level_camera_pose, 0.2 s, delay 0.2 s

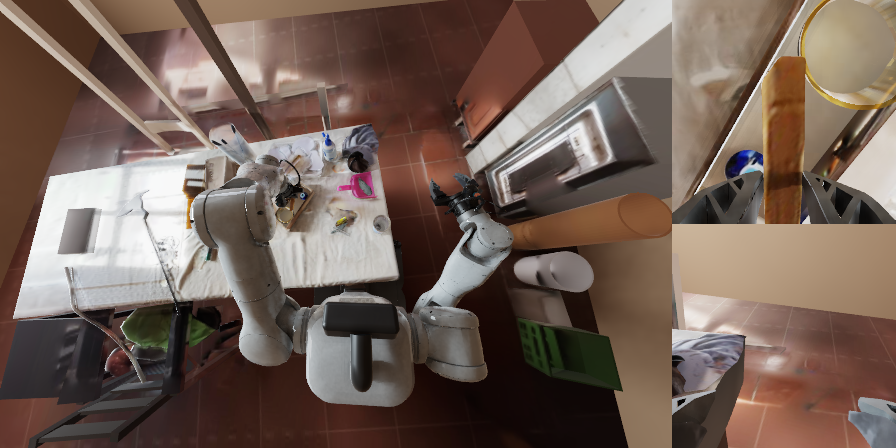R 327 651 303, -22 29 93, 97 -1 23, 79. L -271 784 311, 0 100 6, -100 0 5, 20. Camera 870, -9 97 22, 100 9 0
R582663326478529593597499523079 L432696328500600506400500505020

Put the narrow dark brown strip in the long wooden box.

L433702329501600506400500507012
